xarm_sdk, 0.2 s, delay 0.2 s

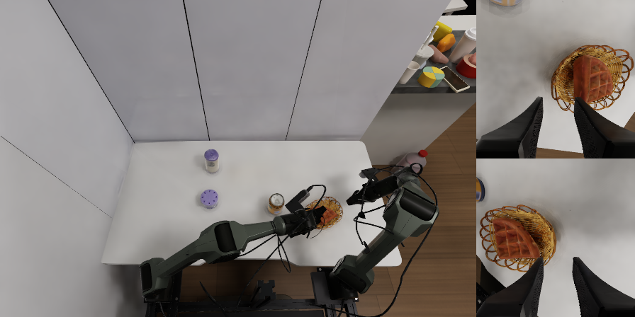R 288 -425 91, 0 48 -88, 33 -83 -45, 31. L 200 -228 97, 26 -29 -92, 50 -78 38, 34. Camera -105 29 1044, 54 1 -84, -1 -100 -1
right.set_servo_cartesian([288.1, -424.7, 91.0, -153.0, -9.4, 17.2])
right.set_gripper_position(267)
left.set_servo_cartesian([199.8, -228.0, 96.9, 157.6, -3.1, 34.2])
left.set_gripper_position(293)

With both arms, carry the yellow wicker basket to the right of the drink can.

finish()
